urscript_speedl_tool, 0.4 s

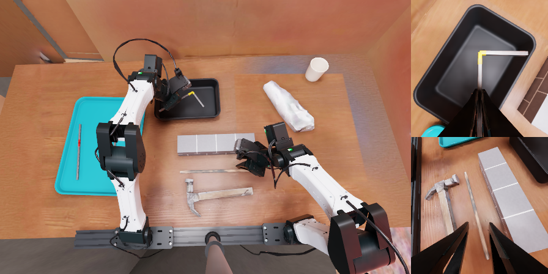R 112 814 213, -63 77 10, 28 10 95, 34. L -122 822 467, 38 89 25, 55 -1 -83, 7. Camera 913, -1 94 35, 100 1 0

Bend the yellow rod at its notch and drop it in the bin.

speedl(in_tool([-0.078, -0.017, -0.036, 0.21, -0.06, -0.19]), a=5) # right
rq_move(160) # right
speedl(in_tool([0.025, -0.036, 0.091, -0.06, 0.01, 0.11]), a=5) # left
rq_move(255) # left
